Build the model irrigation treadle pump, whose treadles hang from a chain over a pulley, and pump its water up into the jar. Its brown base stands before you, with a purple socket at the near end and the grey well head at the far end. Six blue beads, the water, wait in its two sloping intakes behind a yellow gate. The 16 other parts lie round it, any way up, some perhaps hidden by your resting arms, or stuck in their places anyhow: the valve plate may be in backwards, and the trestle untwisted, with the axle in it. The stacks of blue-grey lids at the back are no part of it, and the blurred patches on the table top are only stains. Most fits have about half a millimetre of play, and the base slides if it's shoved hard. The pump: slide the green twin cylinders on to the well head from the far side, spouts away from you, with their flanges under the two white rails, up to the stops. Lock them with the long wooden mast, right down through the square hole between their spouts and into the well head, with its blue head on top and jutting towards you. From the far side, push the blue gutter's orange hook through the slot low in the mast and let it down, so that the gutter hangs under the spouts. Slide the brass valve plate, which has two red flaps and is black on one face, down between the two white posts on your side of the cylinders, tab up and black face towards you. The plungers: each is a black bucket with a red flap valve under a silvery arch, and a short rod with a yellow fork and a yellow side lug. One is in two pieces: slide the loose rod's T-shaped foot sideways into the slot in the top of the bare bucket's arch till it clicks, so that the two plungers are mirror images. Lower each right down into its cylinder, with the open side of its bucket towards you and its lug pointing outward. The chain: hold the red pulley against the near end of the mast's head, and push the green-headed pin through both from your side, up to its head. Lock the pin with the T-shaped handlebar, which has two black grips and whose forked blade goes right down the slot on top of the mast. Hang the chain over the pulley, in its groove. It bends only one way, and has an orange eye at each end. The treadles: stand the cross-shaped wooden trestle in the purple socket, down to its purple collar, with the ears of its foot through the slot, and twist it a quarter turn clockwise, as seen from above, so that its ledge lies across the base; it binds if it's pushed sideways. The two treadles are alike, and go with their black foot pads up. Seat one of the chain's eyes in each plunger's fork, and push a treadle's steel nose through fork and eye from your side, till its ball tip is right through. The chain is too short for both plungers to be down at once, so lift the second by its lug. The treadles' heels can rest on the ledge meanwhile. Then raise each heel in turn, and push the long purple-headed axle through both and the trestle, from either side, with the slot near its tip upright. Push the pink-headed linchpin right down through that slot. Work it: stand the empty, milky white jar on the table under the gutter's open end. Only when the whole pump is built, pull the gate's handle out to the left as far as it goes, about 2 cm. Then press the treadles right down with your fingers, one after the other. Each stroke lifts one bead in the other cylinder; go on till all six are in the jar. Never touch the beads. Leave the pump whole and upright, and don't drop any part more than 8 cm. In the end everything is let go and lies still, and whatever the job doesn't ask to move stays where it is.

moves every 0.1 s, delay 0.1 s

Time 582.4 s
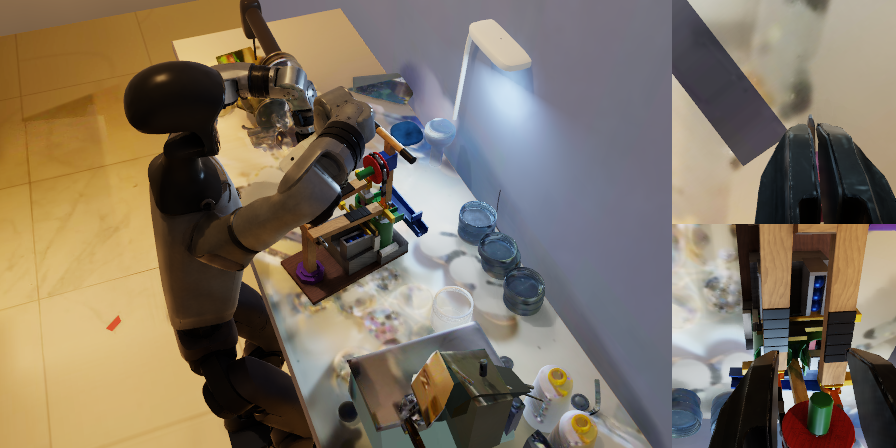C548 R498693448499599517442486580029e489648400 L493743509524595481473488405003e444690515

R504463515521494499500 L516472466479507492500
R504464516521493498500 L515469466478507492500
R505468516522493498500 L513467468478506492500
R505471515521493498500 L511465469478505492500
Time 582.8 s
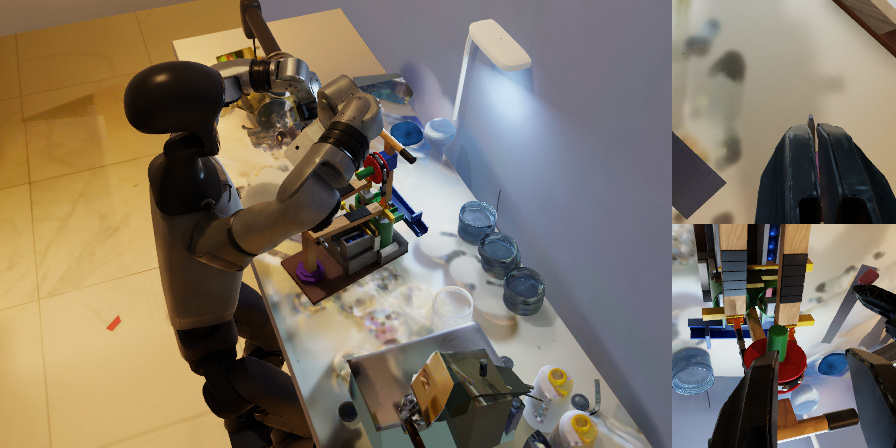C548 R500681452500592539437469571029e489648397 L498733498529586458464470412003e445689515

R506476514521493498500 L509463473477504492500
R505478515521493498500 L509461474477504492500
R505483514521493497500 L508461477477504492500
R505485514521493496500 L507460479477504492500
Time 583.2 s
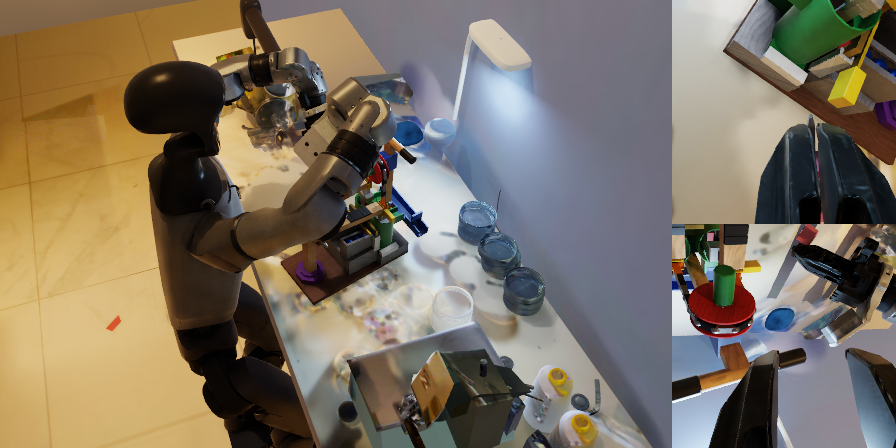C548 R502673457497579561432454556029e491651395 L501722489533570436457451424003e446688515

R505489514521493496500 L506459483477503492500
R504492515521492496500 L506458484477503491500
R504495515521493495500 L505458486476503491500
R503497515522493495500 L504458488476503490500
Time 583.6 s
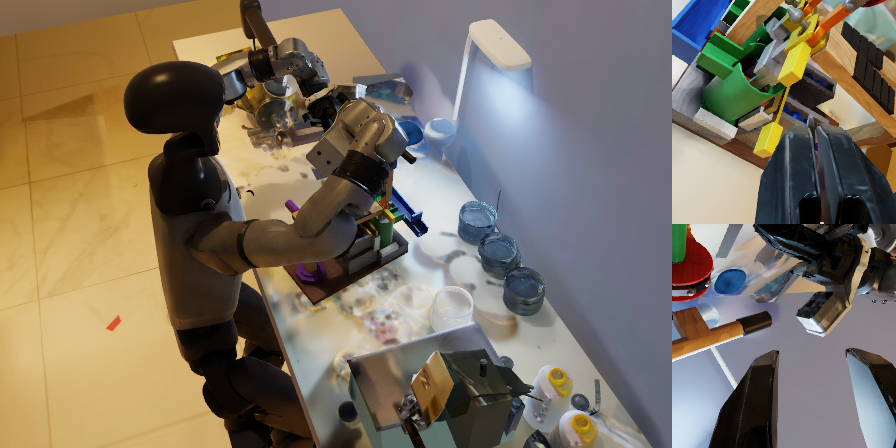C548 R505672462493562578428443539029e495658392 L503709484536547420450438440003e446688514

R502500516522493494500 L503459491477503490500
R502502516522493494500 L503460492477503490500
R502503514521493494500 L503461494477503490500
R502504512520494494500 L503462496477503490500
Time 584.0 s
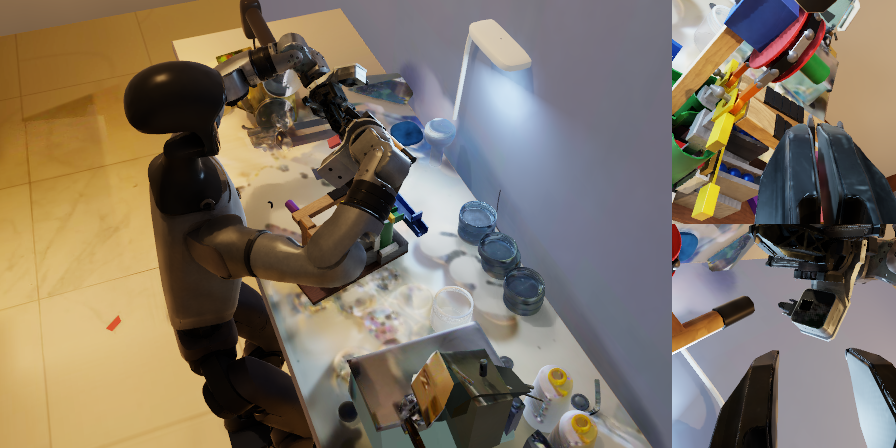C548 R507675467489542590425437519029e499667388 L504696481538521410441430459003e447689514

R500505510517495494500 L504463498477502490500
R499505509514495495500 L504465499477502490500
R498500506509496496500 L502476499484501492500
R497496504505498497500 L503478499485501492500
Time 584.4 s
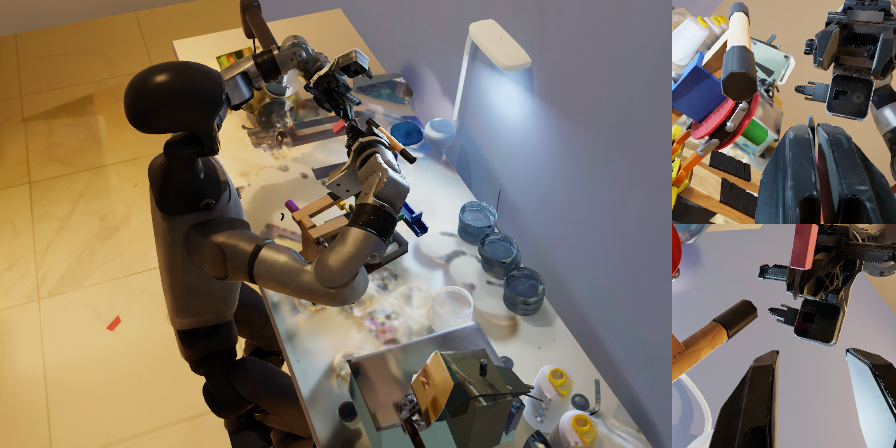C548 R508680470485526595422437505029e500675386 L506685481537494407433429478002e449691514

R497494502503499498500 L504478499485501492500
R497495501 L504480499486501492500
R498496501 L504484499488501493500
R497495501 L505486498489501494500e510514495
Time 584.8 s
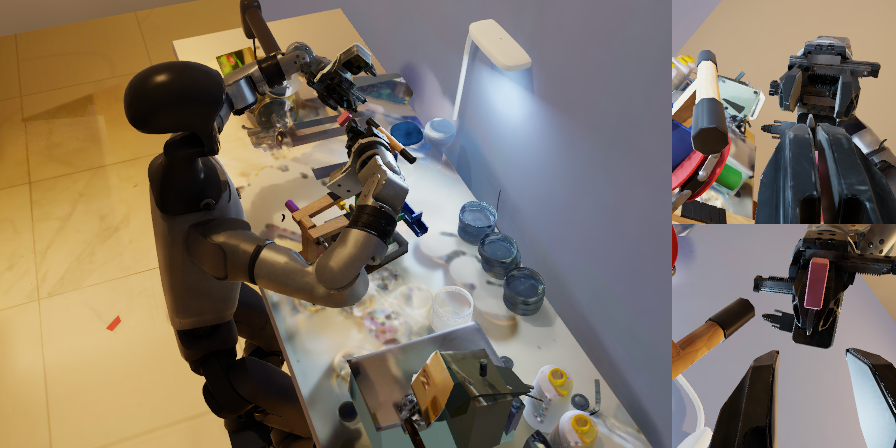C548 R508680470485524596421438504029e500675386 L508680480535477409428432489002e451694513

R497495500 L505487498490501494500e510515494
R497496501 L503490499492500495500
R497495501 L501492500496499497500
R497495500 L501494498496500497500
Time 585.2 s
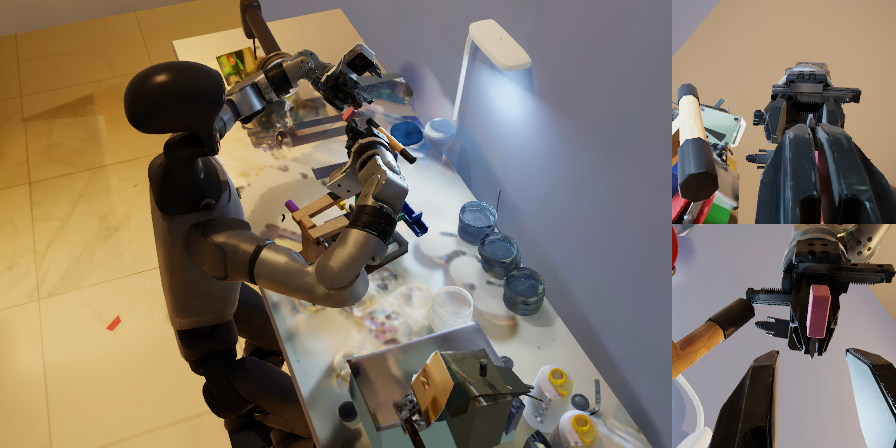C548 R508680470485524596421439504029e500675386 L510677480534466412424435496002e454698511

R497496500 L501492497495501496500
R497495500 L502492496494501496500
R498495501 L503493496494501497500e508510493
R498495501 L502494498495501497500e507510494
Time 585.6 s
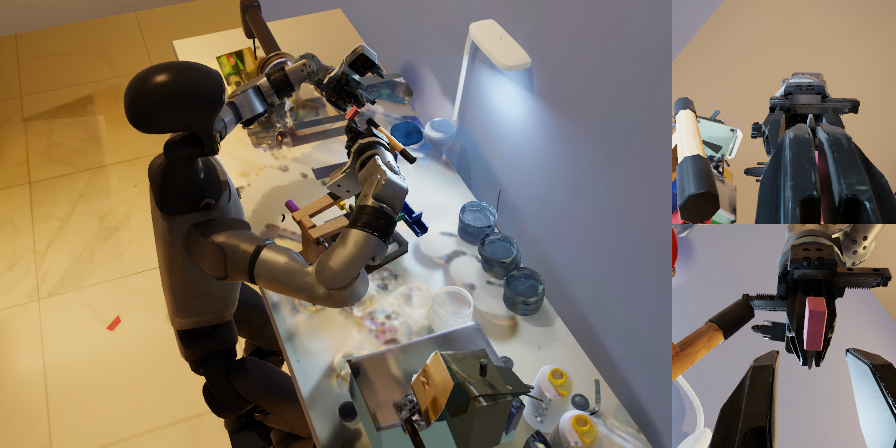C548 R508680470485524596421439503029e500675386 L511675479532460414422437499002e455699510

R498495501 L500497499
R498495500 L499498501
R498495500 L498498499
R498495501 L498498498
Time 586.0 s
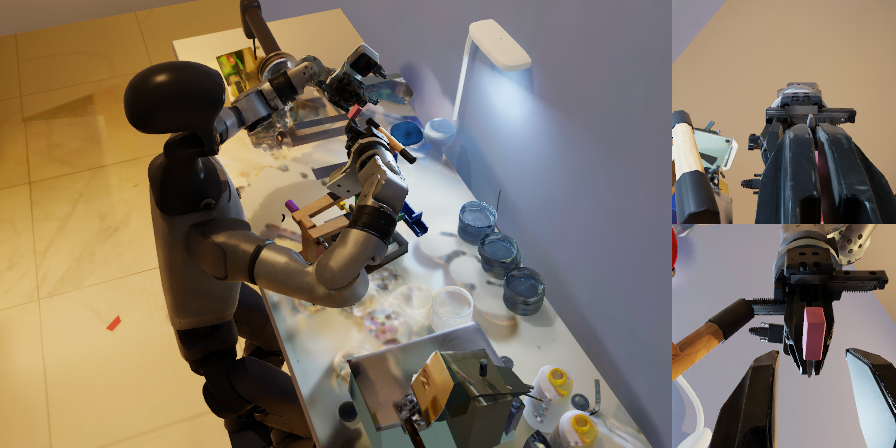C548 R508680470485524596421439503029e500675386 L512675479532457415421439501002e457701509

R498495500 L498498498
R498495500 L498498498
R498495500 L498498498
R498495501 L498498498
R498495500 L498498498
R498496500 L498498498
R498496500 L498498498
R498497500 L498498498
R498497501 L499498498
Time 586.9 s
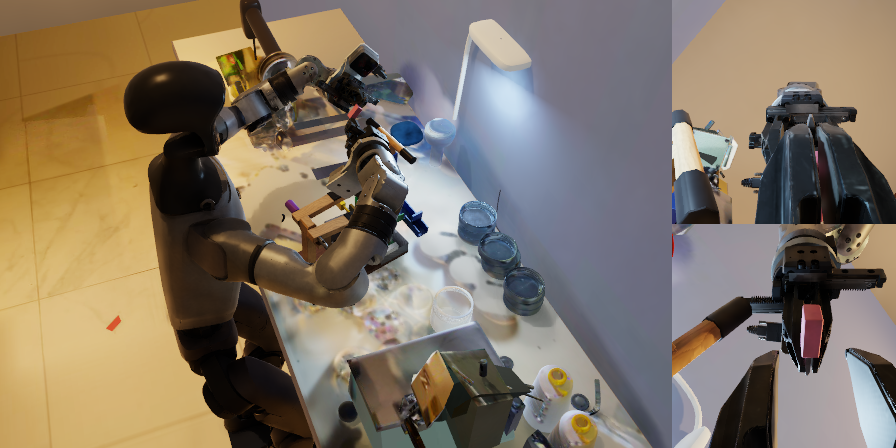C548 R508679470485524596421439503029e500675386 L512675479532457415421439501002e457701509

R498497501 L499499498
R498497500
R498497500
R498497500
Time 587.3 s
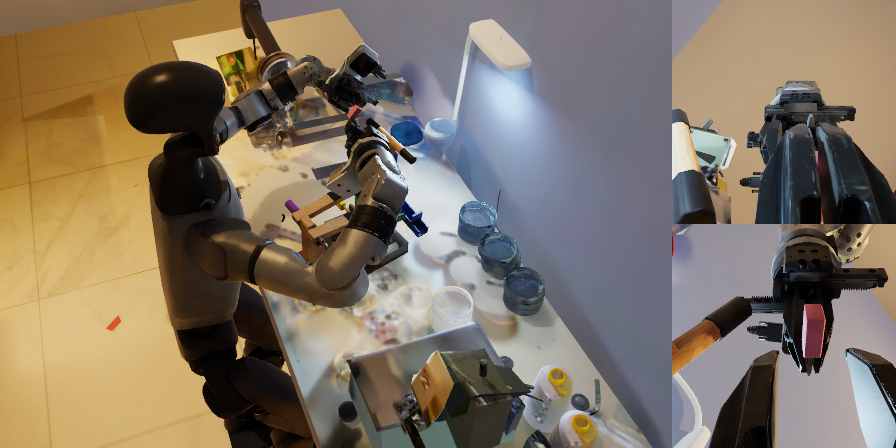C548 R508679470485524596421439503029e500675386 L511674479532457415421439501002e457701509

R498497500
R498497500
R498498501
R499498501
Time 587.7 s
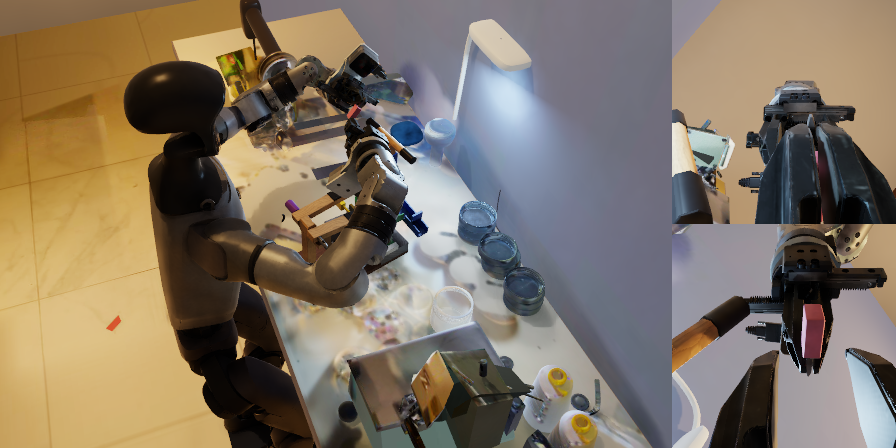C548 R508679470485524596421439503029e500676386 L511674479531457415421439502002e457701509

R499498500
R499498500
R499498500
R499498500
R498500508502500501493
R497501513503502501493
R498501513502502501500
R497500511
R498501510501501501500
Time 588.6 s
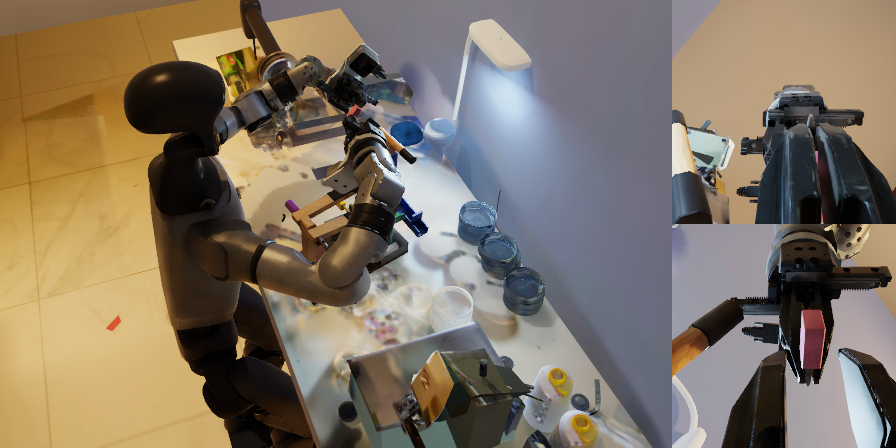C548 R507680474486521597421438502022e501677388 L511674479531457415421439502002e457701509

R498501510
R498500507
R498501507
R499501507
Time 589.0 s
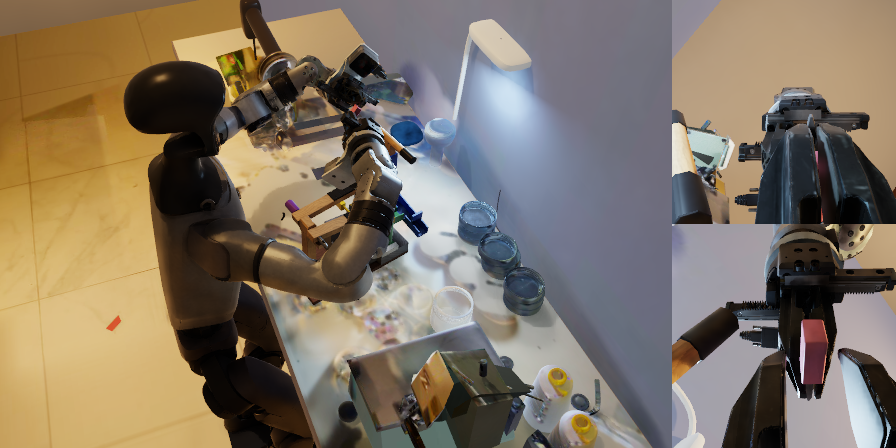C548 R507680477487521597422438503022e502677390 L511674479531457415421439502002e457701509

R499501509
R500501507
R500500504500500499477
R501499502500501499477
